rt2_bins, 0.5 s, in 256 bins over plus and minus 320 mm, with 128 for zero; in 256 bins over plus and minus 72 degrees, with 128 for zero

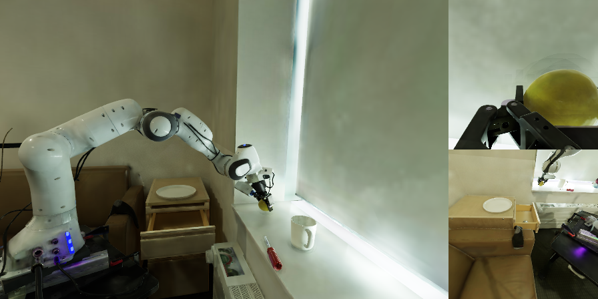R 767 -361 81, 35 -17 -92, 43 90 0, 71. Camera -201 -843 520, 78 61 -14, 62 -79 2

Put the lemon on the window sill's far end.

0 128 128 128 128 128 128 162
